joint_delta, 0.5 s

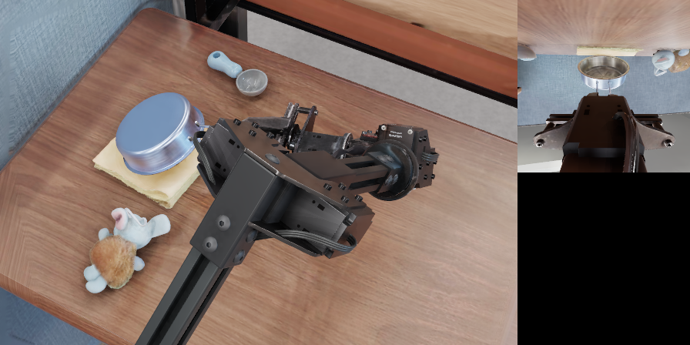R joints -14 49 -5 67 100 41, 363 58 71, -16 97 -18, -99 -17 -1, 14. Camera 11 -137 633, 48 25 -84, 47 -88 0

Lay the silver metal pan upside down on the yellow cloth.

R501515498448432486494
